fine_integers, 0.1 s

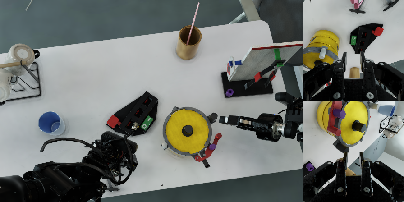R 366 -239 229, 38 66 -65, 10 67 74, 29. L 325 80 235, 34 -26 -91, 61 80 0, 29. Camera 184 16 1219, 27 -4 -96, -14 -99 0
36566,-23921,22870,3578,25781,11122,2912,32549,8038,23457,8692,25767,-1945,2921

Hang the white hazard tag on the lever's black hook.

37360,-24439,22864,5721,25221,11995,3023,32526,8045,23451,8685,25782,-1948,3047
